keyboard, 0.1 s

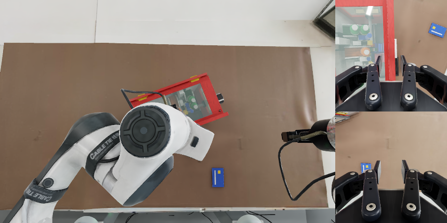R 383 552 6, 0 100 -1, 100 1 6, 37. L 61 574 29, 25 97 5, 32 -3 -95, 37. Camera 890, 2 99 14, 100 -2 0

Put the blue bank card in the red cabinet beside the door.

R> x1 L> a1 r2
